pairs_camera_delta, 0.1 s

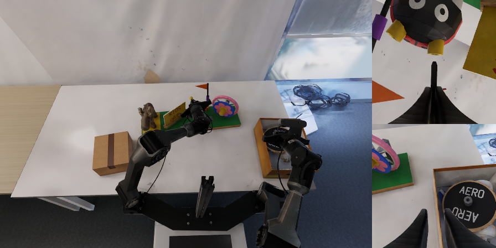R 377 38 785, 7 -29 95, 100 6 -6, 17. L 39 -113 1005, -15 -55 83, -90 43 12, 5. Camera 966, -1 -55 -84

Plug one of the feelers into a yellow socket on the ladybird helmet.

R: position x=+0 y=+0 z=+0 grip=+1 | L: position x=+1 y=+3 z=+4 rotation rx=-0.3 ry=-0.2 rz=+0.1 grip=-5
